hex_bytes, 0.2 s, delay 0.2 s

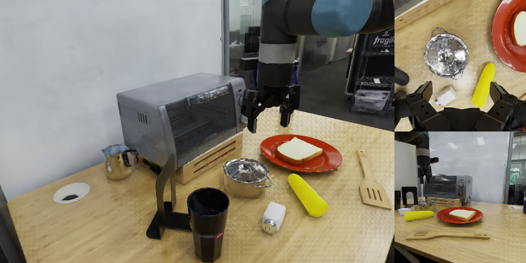R 170 234 534, 0 100 0, 94 0 35, 85. Camera 423, -1 41 91, 100 2 0

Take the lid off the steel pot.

8227CA86C7F77FD7C5003
